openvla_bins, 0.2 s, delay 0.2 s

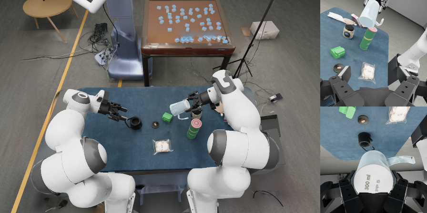R 155 -6 1120, -84 34 41, 5 82 -57, 62. L -198 48 1076, 87 32 38, 17 53 -83, 85. Camera 1263, 0 -54 -84

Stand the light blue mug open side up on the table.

85 136 122 126 102 145 68 135 126 129 121 146 104 255
